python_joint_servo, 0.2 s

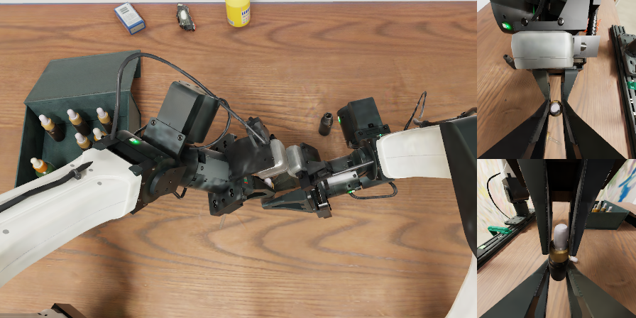R joints 16 111 47 -14 -75 -77, 244 -9 86, -22 94 -26, 98 22 -2, 22. L joints -30 84 45 -17 35 37, 245 -5 130, 11 -73 -67, -98 -19 5, 19. Camera 6 -4 711, 44 7 -90, 5 -100 -5
right.servo_j([0.283, 1.936, 0.821, -0.249, -1.302, -1.344])
right.gripper.move(0.022)
left.servo_j([-0.519, 1.461, 0.792, -0.305, 0.619, 0.640])
left.gripper.move(0.019)

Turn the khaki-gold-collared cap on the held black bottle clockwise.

right.servo_j([0.283, 1.930, 0.810, -0.225, -1.312, -1.323])
right.gripper.move(0.009)
left.servo_j([-0.444, 1.650, 1.000, -0.583, 0.805, 1.121])
left.gripper.move(0.005)
